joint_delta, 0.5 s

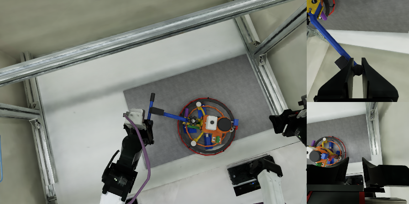R joints -40 45 52 -54 -27 -22, 195 -386 215, 76 -6 -65, -11 -99 -4, 45. L joints -37 74 53 -9 -1 -21, 307 67 194, 71 -50 -50, 40 87 -30, 16. Camera 233 70 956, 18 -5 -98, -28 -96 0

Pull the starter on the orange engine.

R496502496498513511501 L406640616529383440484
